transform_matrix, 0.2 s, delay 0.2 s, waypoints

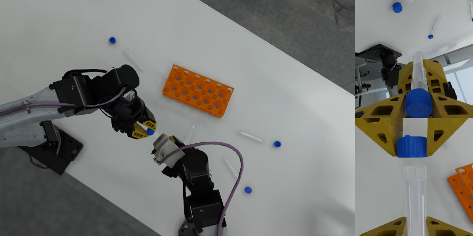R 195 -24 169, 23 76 -61, 97 -18 14, 13. L 200 35 206, -7 -78 -62, 92 -28 26, 20. Camera 211 -50 971, 8 5 -100, 55 -84 0
right matrix: 0.008 0.974 0.226 0.195 0.626 -0.181 0.758 -0.024 0.780 0.135 -0.612 0.169; gripper: 0.013
left matrix: 0.381 0.922 -0.065 0.200 0.553 -0.284 -0.783 0.035 -0.741 0.262 -0.619 0.206; gripper: 0.020

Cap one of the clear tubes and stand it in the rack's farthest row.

right matrix: 0.014 0.972 0.234 0.194 0.628 -0.191 0.754 -0.024 0.778 0.137 -0.614 0.168; gripper: 0.000
left matrix: 0.385 0.921 -0.061 0.201 0.552 -0.283 -0.785 0.032 -0.740 0.269 -0.617 0.207; gripper: 0.008
